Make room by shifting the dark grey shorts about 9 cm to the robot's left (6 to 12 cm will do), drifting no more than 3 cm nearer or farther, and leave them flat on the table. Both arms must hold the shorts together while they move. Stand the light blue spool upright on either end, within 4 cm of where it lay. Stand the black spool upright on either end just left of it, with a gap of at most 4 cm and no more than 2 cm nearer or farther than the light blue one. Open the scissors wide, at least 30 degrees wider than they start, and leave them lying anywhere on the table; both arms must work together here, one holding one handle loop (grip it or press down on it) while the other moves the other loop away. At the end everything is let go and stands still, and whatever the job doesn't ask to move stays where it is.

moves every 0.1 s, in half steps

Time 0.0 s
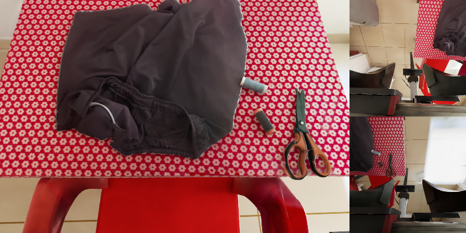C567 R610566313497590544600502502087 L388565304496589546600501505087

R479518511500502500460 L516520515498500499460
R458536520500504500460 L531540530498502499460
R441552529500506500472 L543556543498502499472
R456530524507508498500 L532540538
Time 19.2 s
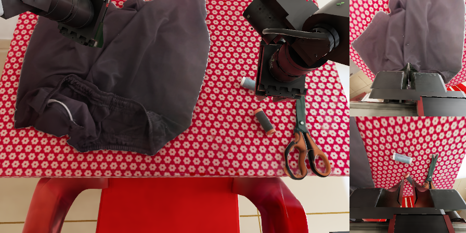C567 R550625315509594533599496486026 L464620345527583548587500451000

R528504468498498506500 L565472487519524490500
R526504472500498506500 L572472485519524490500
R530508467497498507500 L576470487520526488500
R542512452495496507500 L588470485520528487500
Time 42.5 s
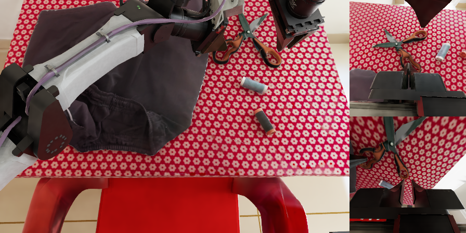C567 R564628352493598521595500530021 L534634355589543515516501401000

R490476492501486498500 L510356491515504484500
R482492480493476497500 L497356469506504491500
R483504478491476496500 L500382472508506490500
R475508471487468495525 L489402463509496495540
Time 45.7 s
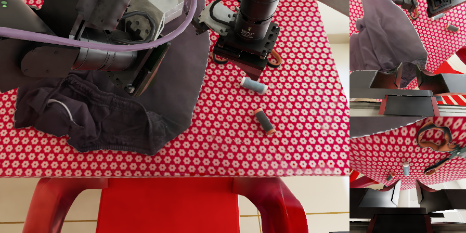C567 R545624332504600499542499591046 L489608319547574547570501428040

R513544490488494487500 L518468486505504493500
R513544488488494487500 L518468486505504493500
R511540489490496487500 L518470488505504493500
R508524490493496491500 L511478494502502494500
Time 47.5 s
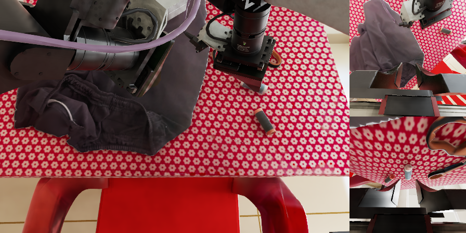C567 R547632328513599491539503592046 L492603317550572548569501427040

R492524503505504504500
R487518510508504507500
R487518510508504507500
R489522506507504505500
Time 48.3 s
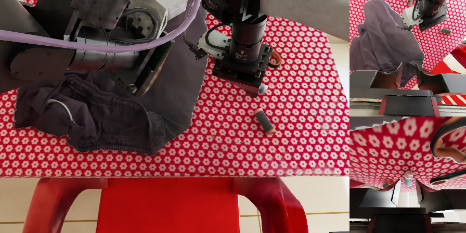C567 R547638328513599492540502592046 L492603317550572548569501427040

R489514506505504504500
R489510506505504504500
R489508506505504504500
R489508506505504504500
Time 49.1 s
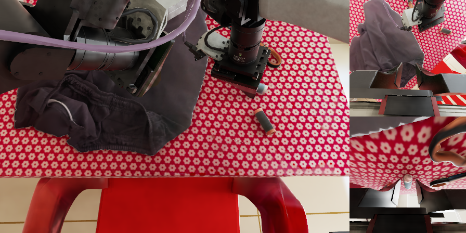C567 R547639329512599494541501591046 L492603317550572548569501427040

R496498500
R496496500
R497496501
R497496503
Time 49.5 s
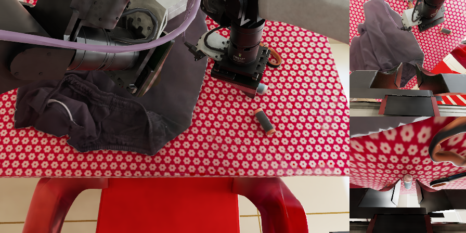C567 R547639329512599494541500591046 L492603317550572548569501427040

R497496501
R497496501
R497498501
R497496501
R497498501
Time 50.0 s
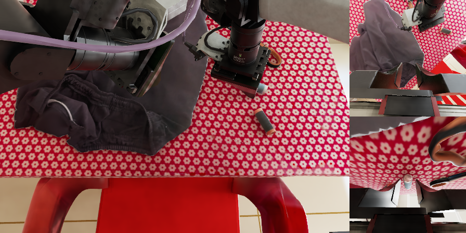C567 R547639329512599495541500591046 L492603317550572548569501427040

R497496501499500502460
R497496501499500502460
R498498499497500501471
R500498500497500501480
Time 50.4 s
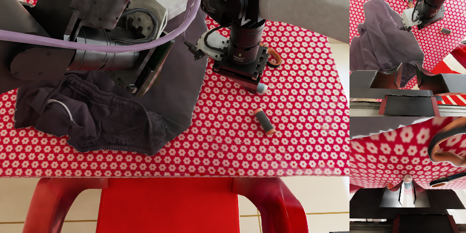C567 R546639329511599495541500591021 L492603317550572548569501427040

R500496500497500501480
R500498500498500499480
R498456499
R500414500
R504414500506500513490
R513438490508498523490
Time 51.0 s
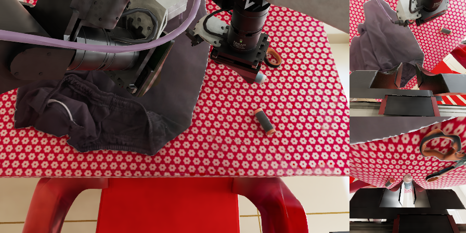C567 R543632332506600498541500591021 L492603317550572548569501427040

R517460483510496530490
R507464505521496540490
R495466524528498548490
R489470528530496550490
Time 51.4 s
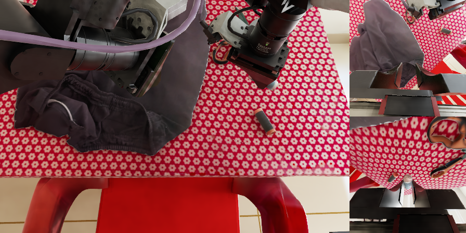C567 R547627326491600499540504591021 L492603317550572548569501427040

R481470531531496553490
R480470533533494554490
R480468533533494554490
R480464535533494554490
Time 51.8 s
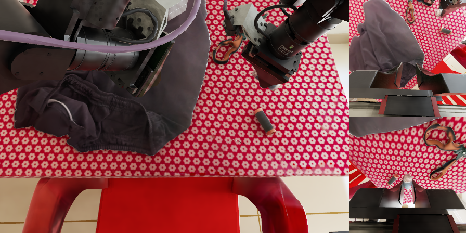C567 R548625326466594509539506592022 L492603317550572548569501427040

R477460536534496554490
R477458536534496554490
R478462534534494556490
R477464536534494556490
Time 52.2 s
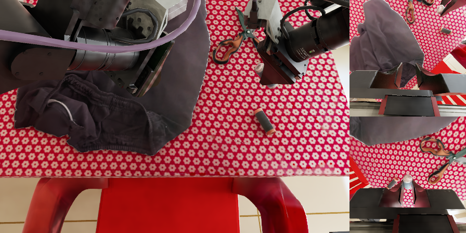C567 R547624327444581517538507592022 L492603317550572548569501427040

R478466534536494557490
R478464534536494557490
R478460534537496558490
R477454536537496558490
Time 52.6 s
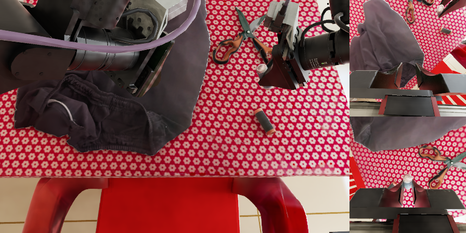C567 R547625328427564523536508593022 L492603317550572548569501427040

R479450532537498560490
R479446532539496560490
R481444531539496560490
R484444530539496560490
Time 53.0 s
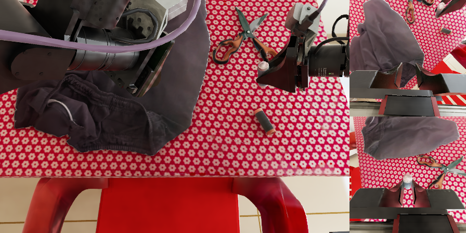C567 R546624329415544528535507593022 L492603317550572548569501427040

R485452526535496559490
R488464519532496556490
R490484515527498541490
R492494514526498527490
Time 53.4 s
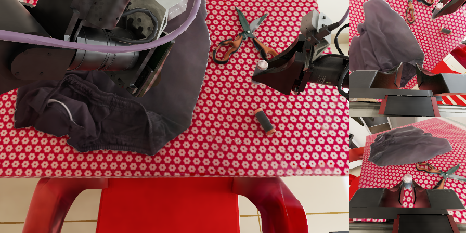C567 R544625331407520531533508594022 L492603317550572548569501427040

R495496513523500518490
R500504511519500512490
R503510508514502508490
R505516504511504504490
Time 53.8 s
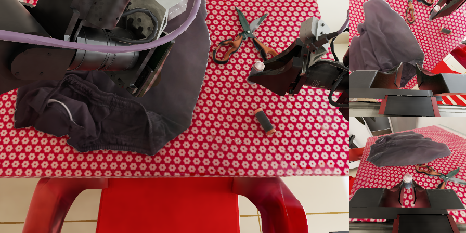C567 R543627332405512530531504595022 L492603317550572548569501427040

R507516505507504503490
R507514505507504503490
R507516505506504502490
R507516505506504502490
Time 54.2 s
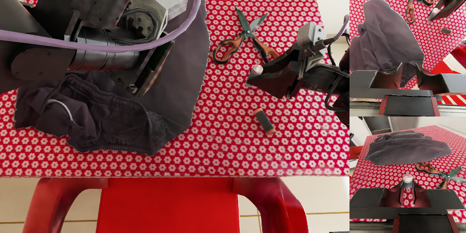C567 R543630332405511530530503595022 L492603317550572548569501427040

R507516505506504502490
R507510505506504502490
R506504507506504502490
R506504507504506501490
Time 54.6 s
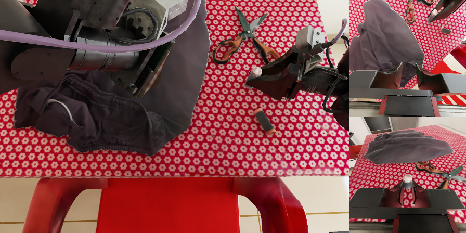C567 R543631332405511530530503595022 L492603317550572548569501427040

R506504507504506501490
R506504507504506501490
R506504507504506501490
R507504505
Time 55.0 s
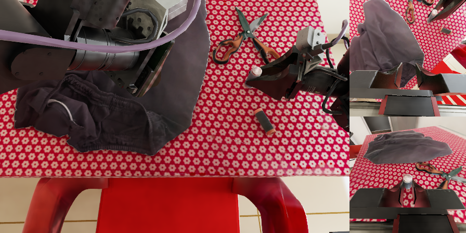C567 R543631332405510530530501595022 L492603317550572548569501427040

R507504505
R506504502
R504504501
R502504501
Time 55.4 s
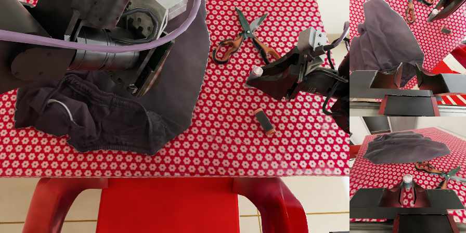C567 R543631332405509531531501595022 L492603317550572548569501427040

R502504501
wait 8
R502504501498500499525
R500502500498500499525
R500502500498500499522
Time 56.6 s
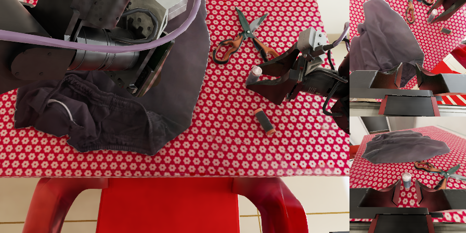C567 R544632333406510533533502594045 L492603317550572548569501427040

R497498497
R497494497
R496494499
R496494499
R510478495
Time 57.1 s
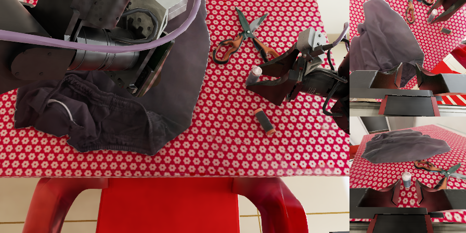C567 R544633333406511533533503594045 L492603317550572548569501427040

R521462491
R536438486
R543414485509496504500
R527422481506500490500
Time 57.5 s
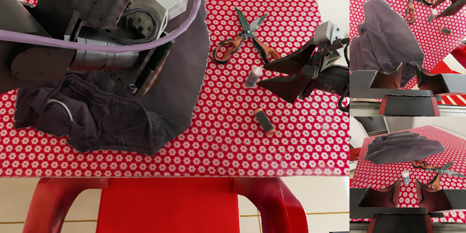C567 R551626332407511536537504593045 L492603317550572548569501427040

R510448474497506475500
R496470471488510465500
R495490470482516459500
R499510470475522456500
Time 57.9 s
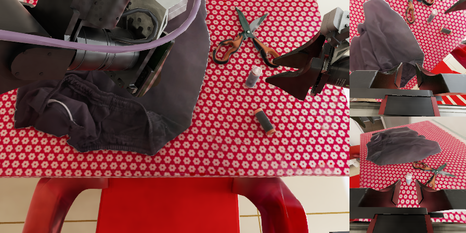C567 R550618329411522539540500592045 L492603317550572548569501427040

R506512474473526453500
R507502481475526454500
R508494486479526455500
R508492484478528457500
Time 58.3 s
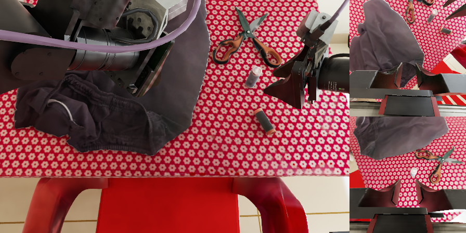C567 R550622323425550543551503586045 L492603317550572548569501427040

R510492480478528457500
R510488480477528459500
R509482482477530461500
R510478480476530463500
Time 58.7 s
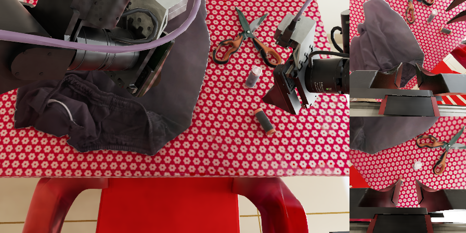C567 R550623319442570542560502580045 L492603317550572548569501427040

R511478478475532464500
R511486477473532466500
R510494474468532466500
R510506474466532465500
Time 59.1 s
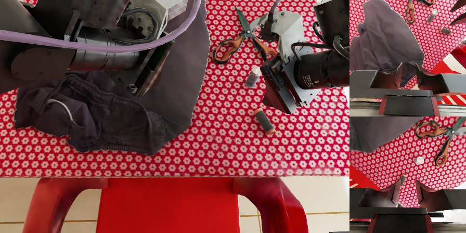C567 R549621316460584537569501572045 L492603317550572548569501427040

R510510474465532465500
R512512475466530467500
R511514477465530469500
R510514474464530471500
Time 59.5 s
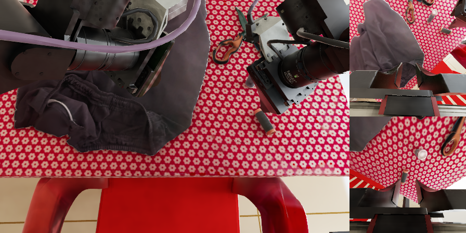C567 R550625313478594525578501562045 L492603317550572548569501427040

R508514473462530470500
R507504477474522479500
R508502475473520481500
R508500475475518482500
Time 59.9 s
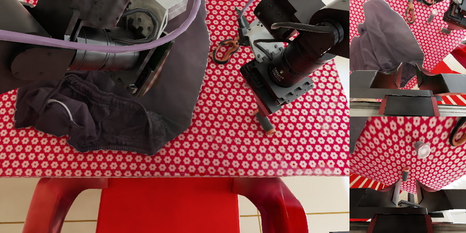C567 R550628312490599513584501553045 L492603317550572548569501427040

R501500481475518482500
R502504477472518483500
R506504474471518482500
R504504474471518482500
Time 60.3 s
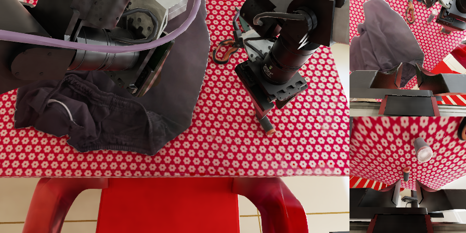C567 R550630311498600502588501547045 L492603317550572548569501427040

R505498476477514487500
R504492478484510492500
R505486481490506494500
R501486486493504497500
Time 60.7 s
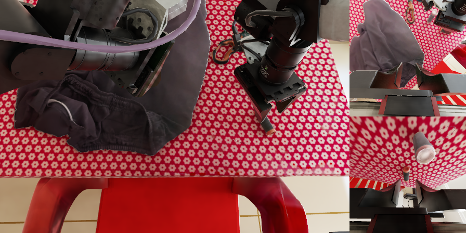C567 R551631309502600497590499543045 L492603317550572548569501427040

R500486489494502498500
R499488491494502498500
R499490491
R498494493
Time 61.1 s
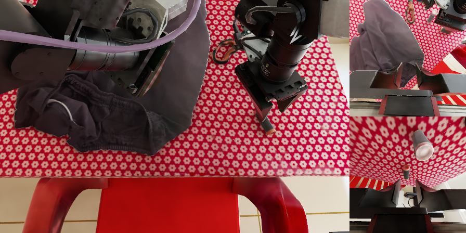C567 R551630309503600496591499542045 L492603317550572548569501427040

R501500492
R500500496
hold
hold
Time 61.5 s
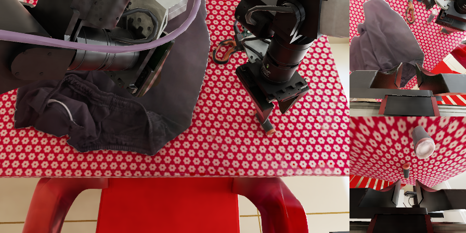C567 R551630308504600494591499542045 L492603317550572548569501427040

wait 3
R496516500504502501500
R494528500506504502500
R492536499507504503500
R496536499506504502500
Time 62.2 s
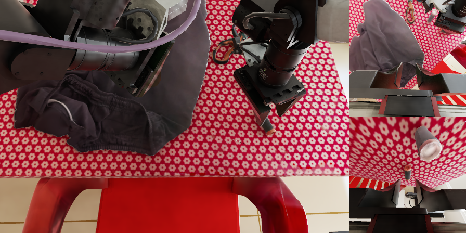C567 R550631307503600494591500541045 L492603317550572548569501427040

R497532503506504502500
R498530506506502502500
R500534504
R501536503
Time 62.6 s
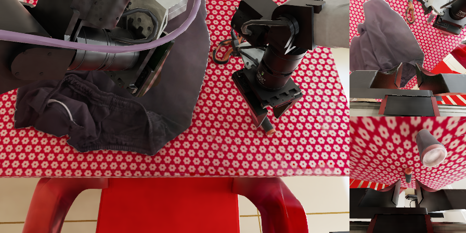C567 R549634308502600496591500541045 L492603317550572548569501427040

R502536501
R502532501
R502526501
R502520501
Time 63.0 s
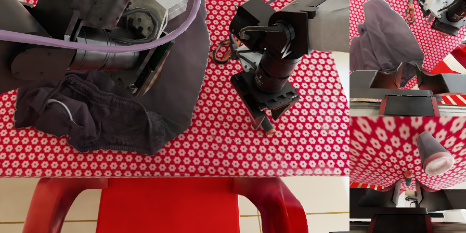C567 R549637308502600496591500541045 L492603317550572548569501427040

R502518501
R504516500
R505516498
R505516498
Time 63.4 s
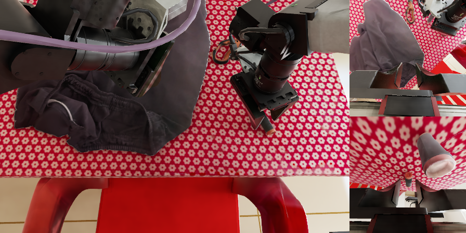C567 R549638308502600496591500541045 L492603317550572548569501427040

R504512500
R501506503
R500502504
hold
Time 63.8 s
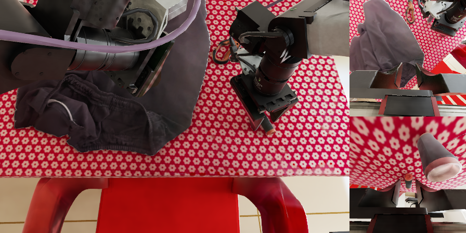C567 R549639308501600496591500540045 L492603317550572548569501427040

hold
hold
hold
R501500498500502500460
R501500498500502500460
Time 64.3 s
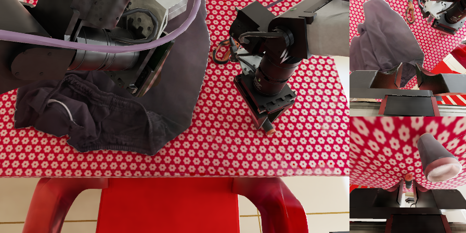C567 R549639308502600496592500540024 L492603317550572548569501427040

R501500498500500500472
R500498500500500500482
R500498500500500500482
R500498500500500500482
R500456500
R500414500
R499410504515504506490
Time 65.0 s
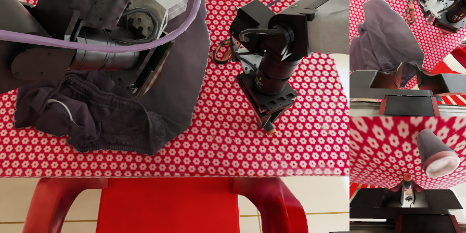C567 R549636307502600496592500540019 L492603317550572548569501427040

R494416509531508514490
R496430511541512516490
R489446522549514517490
R478456539555516519490
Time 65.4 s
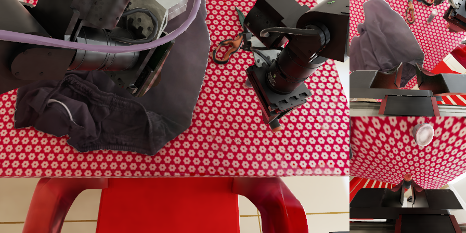C567 R550629306497599510593500536019 L492603317550572548569501427040

R474460550557518520490
R470454561560518522490
R465448568565518521490
R463446572565518521490
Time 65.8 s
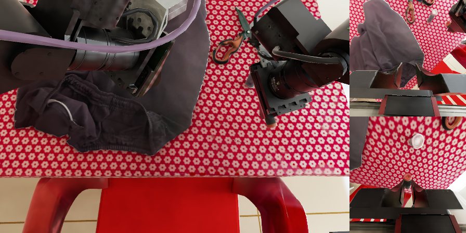C567 R548627309493595531596498529019 L492603317550572548569501427040

R460442574567518522490
R460440579567520520490
R460436579569520521490
R460436581569520521490
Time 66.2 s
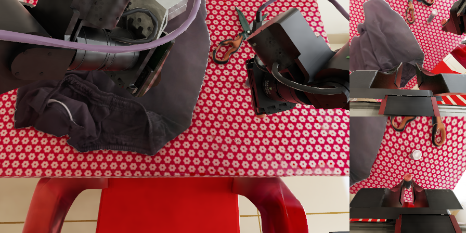C567 R544626315492584553597495523019 L492603317550572548569501427040

R461438582571520522490
R461438582571522522490
R462436580573522522490
R461436577572522520490
